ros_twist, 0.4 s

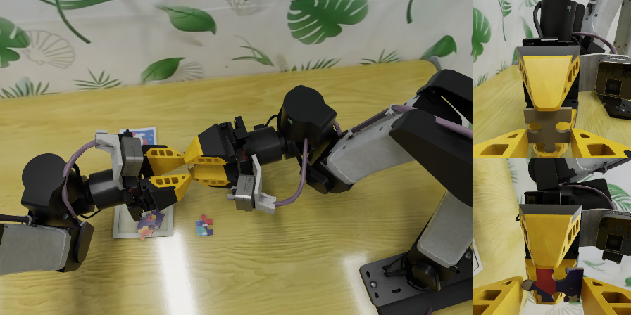R 236 18 167, 0 100 -2, 19 2 98, 39. L 236 39 165, 0 -100 -1, -98 0 19, 29. Camera -14 23 753, 38 -11 -92, -28 -96 0

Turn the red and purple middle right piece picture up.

right_twist: {linear: {x: 0.000, y: 0.000, z: 0.000}, angular: {x: 0.00, y: 0.00, z: 0.00}}
right_gripper: {position: 0.036}
left_twist: {linear: {x: 0.000, y: 0.000, z: 0.000}, angular: {x: 0.00, y: 0.00, z: 0.00}}
left_gripper: {position: 0.049}
